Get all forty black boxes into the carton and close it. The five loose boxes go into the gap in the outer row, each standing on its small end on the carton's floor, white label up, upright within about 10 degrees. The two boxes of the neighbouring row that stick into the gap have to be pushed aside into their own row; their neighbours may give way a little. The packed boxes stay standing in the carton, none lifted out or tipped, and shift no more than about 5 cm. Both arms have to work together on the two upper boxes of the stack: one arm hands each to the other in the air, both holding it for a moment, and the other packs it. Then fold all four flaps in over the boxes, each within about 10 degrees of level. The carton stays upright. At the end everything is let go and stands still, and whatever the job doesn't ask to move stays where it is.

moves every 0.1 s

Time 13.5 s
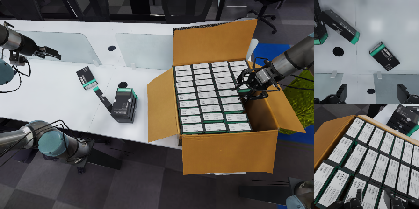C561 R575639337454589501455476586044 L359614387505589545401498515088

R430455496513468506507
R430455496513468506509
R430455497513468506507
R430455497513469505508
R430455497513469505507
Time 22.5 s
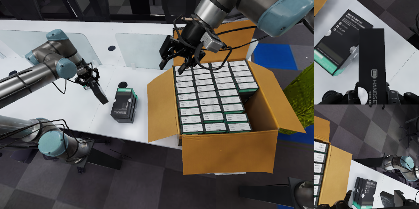C561 R503593333446582482420443482074 L392663377515597480415502448041

L509462522492528487490
L509465522492529486490
L509466523492529486490
L509467523491529486490
L509467523491529486490
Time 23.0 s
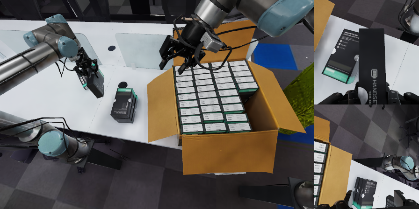C561 R503593333446582482420443482074 L395653384520592467404512475041

L509467522491529486490
L509467522491530486490
L508467522491530486490
L508467522491530486490
L508467523491530486490
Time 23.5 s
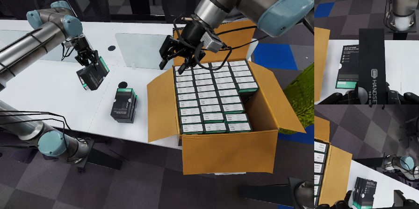C561 R503593333446582482420443482074 L397644390520585452403524504041

L508467523491529486490
L508467523491529486490
L508467522491529486490
L508467522491530486490
L508467522491530486490
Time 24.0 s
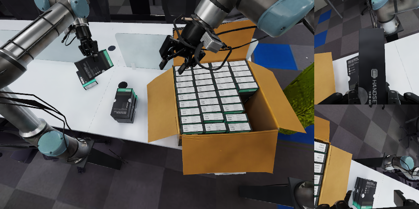C561 R503593333446582482420443482074 L400634397515578439413540530041

L507469521492528487490
L507471519492526488490
L505479514495519491490
L503486509496513494490
L501492505498507497490
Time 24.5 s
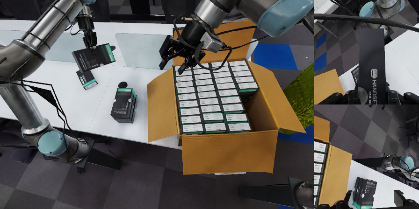C561 R503593333446582482420443482074 L402627402508572431427551545041

L500495502499504498490
L500497501
L500498500
hold
hold
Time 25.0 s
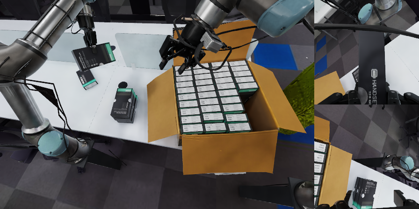C561 R503593333446582482420443482074 L402626403507571430429553547041

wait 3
L501500499
L505500496499502498490
L512500491497504495490
L521500485496508490490
L530499478493512486490
L538499471492515481490
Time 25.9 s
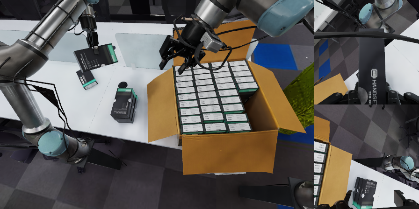C561 R503593333446582482420443482074 L406626400507569428436559549041

L545499465490517478490
L552498459488519474490
L557497453487521471490
L561496449486522468490
L564496445486522465490
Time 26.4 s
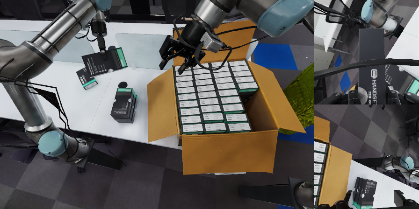C561 R503593333446582482420443482074 L422625388509558419466578552041

L566496441485521463490
L567495439485520461490
L567495436485519460490
L567494435485517460490
L565494434485516460490
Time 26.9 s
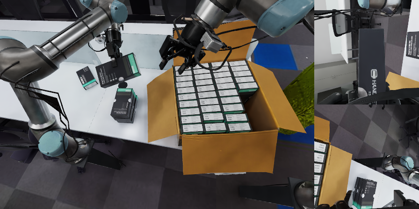C561 R503593333446582482420443482074 L442623369511541409511590542041

L563494435486514460490
L561495436487512461490
L558496437488509462490
L555497439489507464490
L551498442490506466490
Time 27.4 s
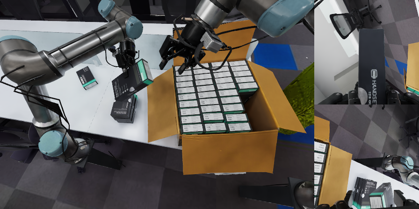C561 R503593333446582482420443482074 L461622350512524404551582527041

L546499446491504469490
L542500450492503472490
L537501455493502475490
L532502461495501478490
L527502467496501482490
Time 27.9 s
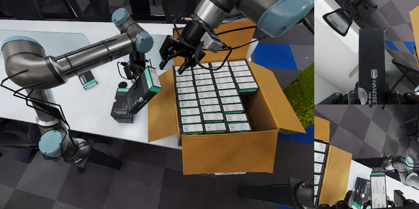C561 R503593333446582482420443482074 L473621336514513402573565519041

L521502474497500485490
L515502481498500490490
L509502488498500493490
L505502493499500496490
L503501496
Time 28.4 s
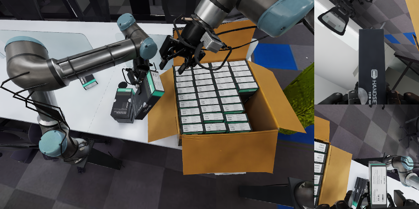C561 R503593333446582482420443482074 L477622330515509402580557518041

L502501498
hold
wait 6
R495503499
R490506498
R485510497
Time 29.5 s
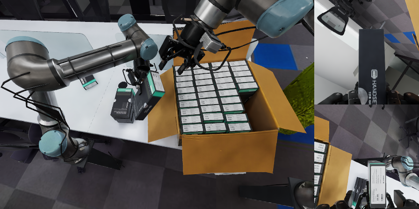C561 R502593333446582482420443482074 L478622330515509402580557517041

R482512496
R482513496
R484511497500501500500
R486512497
R488512498
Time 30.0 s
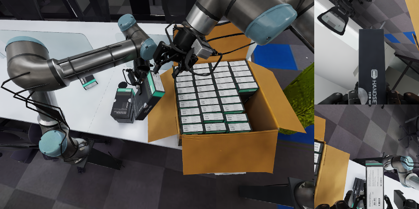C561 R497596332446582482420443483074 L478622330515509402580557517041

R489512498
R489512498
R490511498
R491510498
R492509498
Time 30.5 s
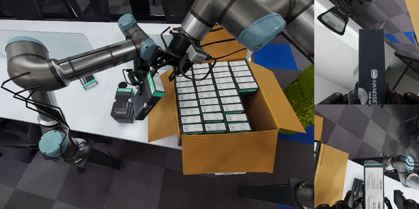C561 R494600331446582482420443483074 L478622330515509402580557517041

R493509498
R493508499
R494507499
R494507499
R495506499
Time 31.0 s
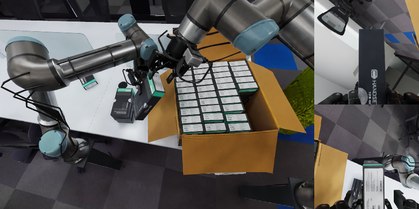C561 R492602331446582482420443483074 L478622330515509402580557517041

R496506499
R496505499
R496505500
R496505500
R497504500
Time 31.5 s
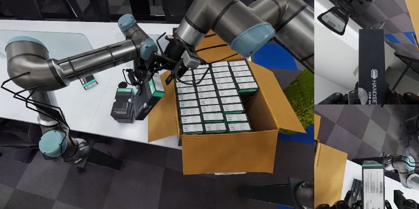C561 R491603330446582482420443483074 L478622330515509402580557517041

R497504500
R497504500
R497504500
R497504500
R497504499
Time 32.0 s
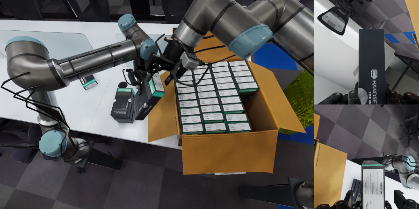C561 R490604330446582482420443483074 L478622330515509402580557517041

R497504499
R498504499
R498504500501500500460
R499503500501500500460
R499502500501500500460
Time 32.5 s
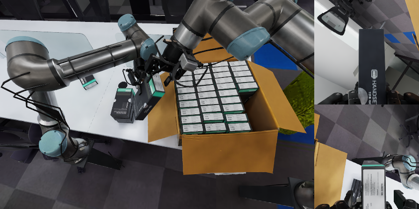C561 R489605330446582482420443483069 L478622330515509402580557517041

hold
R500500500500500500460
R500499500500500500460
R500499500500501500460
R500499500500500500460
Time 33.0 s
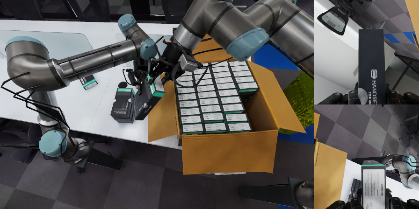C561 R489605330446582483420443483041 L478622330515509402580557517041

R500499500500500500460 L500500500500500500540
L500500500500500500540
L500500500500500500540
L500500500500500500540
L500500500500500500533
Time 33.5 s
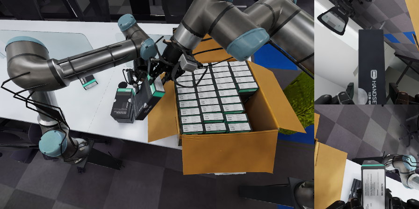C561 R489605330446582483420443483041 L478622330515509402580557517073

L500500500500500500517
hold
hold
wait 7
L496493511501500499500
L492486522502500497500
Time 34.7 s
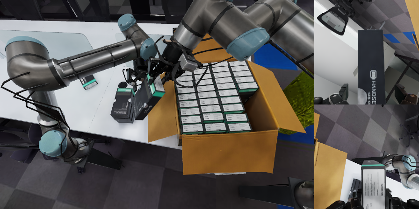C561 R489605330446582483420443482041 L478622331515509402581557518082

L486475537504500496500
L481468548506501496500
L479465546510504500500
L477463541513507505500
L479466531515510510494
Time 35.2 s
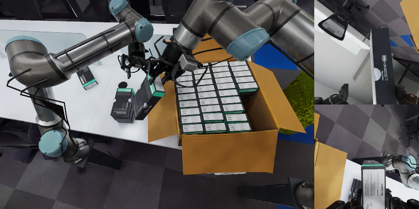C561 R489605330446582483420443482041 L472612343512517402582554520082

L480468523516512514494
L483473516515512515492
L485477512514511515490
L490484507510508511500
L494490504507505507500
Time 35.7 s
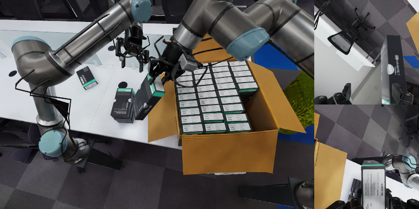C561 R489605330446582483420443482041 L467604347498531405576562519073

L497495502504503504500
L499499501502502502500
hold
hold
hold
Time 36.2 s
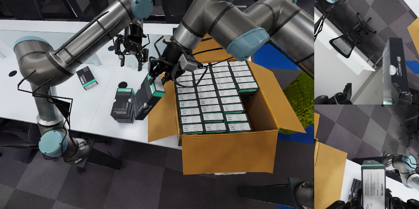C561 R489605330446582483420443482041 L466603348495534406575563519072

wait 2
R507500504499503499490
R524499516497509497490
R552499534494519494490
R586496551490531490490
R620497564485543486490
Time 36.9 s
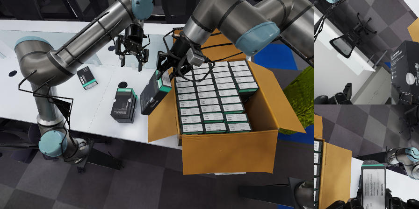C561 R500605337447584486416447496041 L466603348495534406575564519072

R603497552487537488490
R625498553484545487490
R594499536489533491490
R621500537486543489490
R645502533483551487490
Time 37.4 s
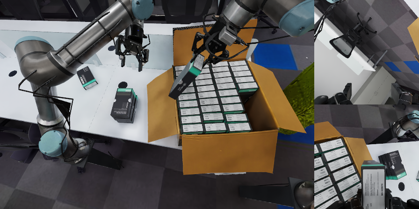C561 R533605353455589495417460540041 L466603348495534406575564519072

R622502524485543489490
R640504517483551488490
R603503508487538491490
R619505501485544490490
R629507492484549489490
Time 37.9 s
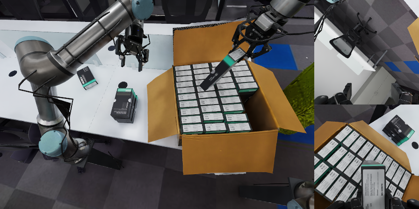C561 R571606359464593499442479579041 L466603348495534406575564519072

R605506491487540491490
R608508484486543491490
R600509479487541492490
R591509476488539493490
R573507478490531494490
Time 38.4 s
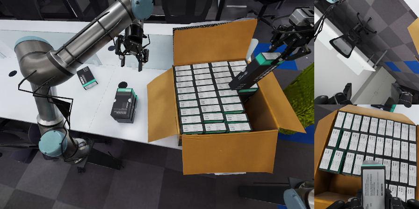C561 R603609355473596500481495598041 L466603348495534406575564519072

R549505484493521496490
R529503489496513498490
R515501494498507499490
R507500496499503499490
R503500498
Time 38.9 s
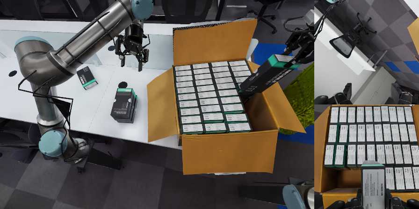C561 R613610352476597499495500600041 L466603348495534406575564519072

R501499498
R501499499
hold
L500501500
L499505500502500502500
L497512499504501504500
L494521498507502506500
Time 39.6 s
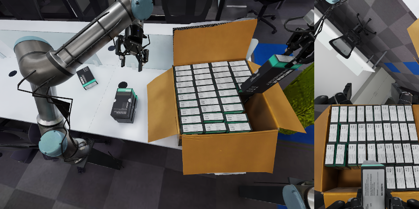C561 R613609352476597499496500600041 L466604348495535407574564520072

L491531497510503508500
L489540497514504510500
L487550498517504512500
L486558499521503513500
L484565501524502514500
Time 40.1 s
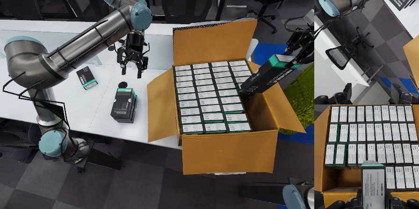C561 R613609352476597499495500600041 L463617347487548413568568527072

L484571503528500515500
L483576505530498515500
L483580507533495514500
L484582509535493513500
L484582511537490511500
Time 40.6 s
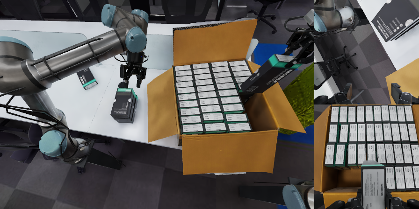C561 R613609352476597499495500600041 L458639349479570431556566550072

L485581514537487509500
L486578515538484507500
L487574517537481504500
L487569518536479502500
L487563518535478499500
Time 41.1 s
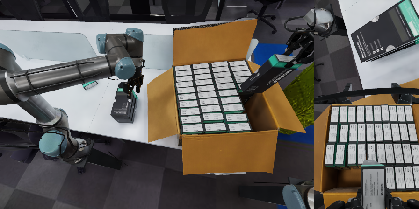C561 R613609352476597499495500600041 L454663354482590460541544580072

L488556517532477497500
L488549517530477495500
L489543515527478494500
L489536514524479493500
L490530512520481493500
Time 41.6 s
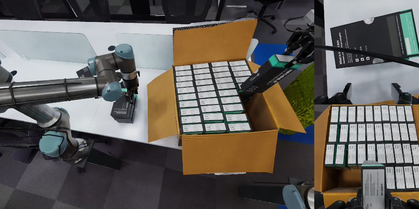C561 R613609352476597499496500600041 L450677359493599486521515597072

L490524510517483493500
L492518508513486494500
L494513506509490495500
L496508503506494497500
L497505502503496498500
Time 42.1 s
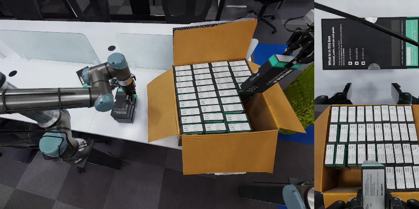C561 R613609352476597499496500600041 L448682361499600499508501600072

L498503500
hold
hold
hold
hold
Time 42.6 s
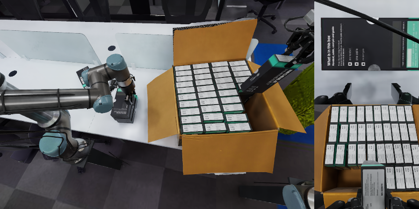C561 R613609352476597499496500600041 L448683361500600500506500600072

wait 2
R501506500
R502512500499501501490
R504517501
R507519501
R506516500
R508516500
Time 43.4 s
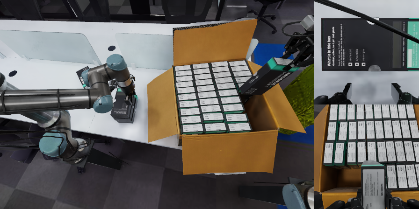C561 R615614352476597498496501600041 L447683361500600500506500600072

R509517500
R507513500
R508514500
R509515500
R507512500
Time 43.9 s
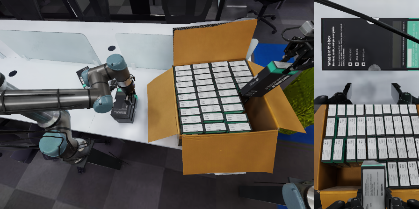C561 R617619352476597498496501600041 L448683361500600500506500600072

R506514500
R505516500501500498490
R499517500501500496490
R494517500501500493490
R492514500500500493490
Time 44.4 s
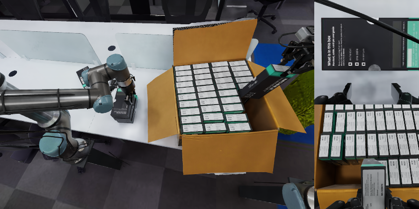C561 R618624352478598499497501600041 L448683361500600500506500600072

R488514500500500491490
R486514500500500491490
R487513500500500491490
R486514500500500492490
R487516500500500492490
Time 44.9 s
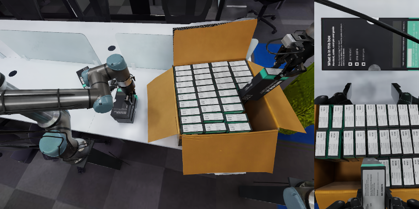C561 R614628352487599499497501600041 L448683361500600500506500600072

R488516500501500493490
R488518500501499494490
R488519500501499494490
R489519500500500495490
R489520500500500495490
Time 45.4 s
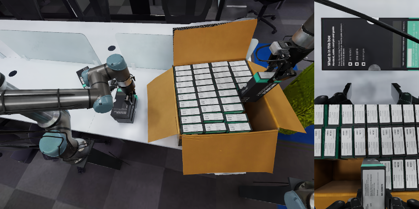C561 R611633352494600499496501600041 L448683361500600500506500600072

R490521500500500495490
R491520500500500496490
R493521501500500496490
R494522501
R495521502
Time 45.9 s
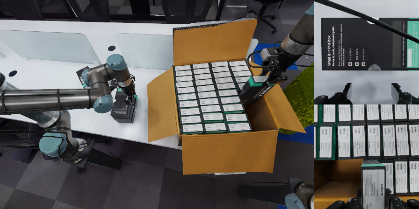C561 R608639352498600499496501600041 L448683361500600500506500600072

R497522502
R497523502
R498522502
R498522502
R498523502
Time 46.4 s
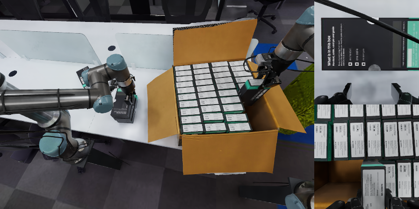C561 R608646353499600499496501600041 L448683361500600500506500600072

R498522502
R499522503
R499523503
R499522503
R499523502
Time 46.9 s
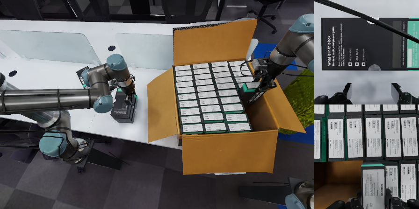C561 R607652353499600499496501600041 L448683361500600500506500600072

R498523502
R498521502
R498520502
R499519501
R499517501
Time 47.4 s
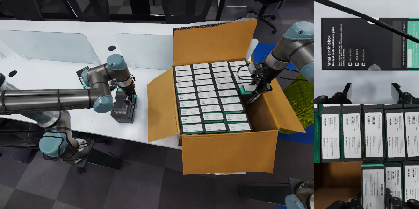C561 R607658354499600499496501600041 L448683361500600500506500600072

R499515501
R499511500
R499507500
R500504500500500499515
R500502500500500499515
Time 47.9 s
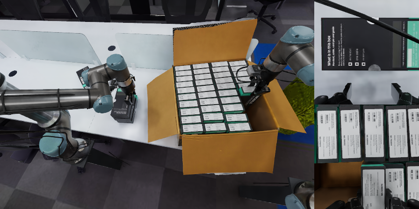C561 R607661354499600499496501600041 L448683361500600500506500600072

R500501500500500499515
R500501500500500499515
R499500500500500500515
hold
hold
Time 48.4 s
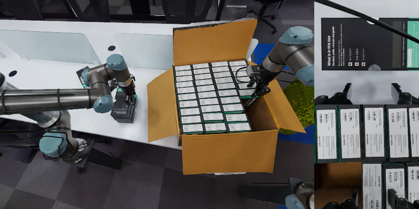C561 R607662354499600499496501600056 L448683361500600500506500600072

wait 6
R496491499501497501500
R491482499501495501500
R476472496503488504500
R461465493505481506500
R449461491506476508500
R442459490507472510500
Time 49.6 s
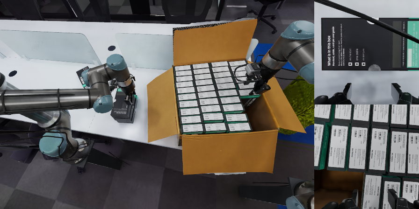C561 R599654353495600502483497598056 L448683361500600500506500600072

R438458489507470510505
R437457488507469510505
R436457488507469510506
R435457487507469511506
R435457487507469511505
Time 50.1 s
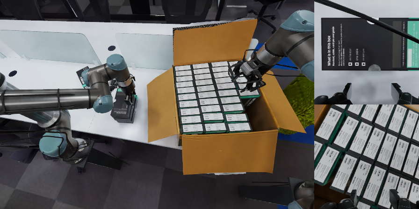C561 R580641349482598505454487588061 L448683361500600500506500600072

R435457487507469511500
R435458488507469511500
R435458488507469511500
R435458488507469511500
R435458487507469510500
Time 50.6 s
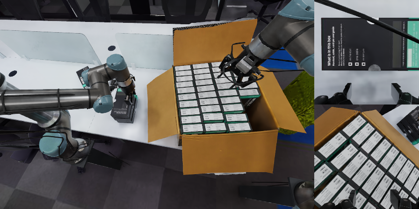C561 R561628346469595504431475567063 L448683361500600500506500600072

R435458487508469510500
R435459487508469510500
R435459487508469511505
R435459487507469511505
R435459487507469511507
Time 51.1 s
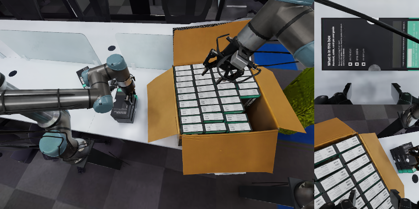C561 R541616342458591500417462540064 L448683361500600500506500600072

R435459487507469511507
R435458487507469510505
R435458487507469510500
R435458487507468510500
R436459486507468511500
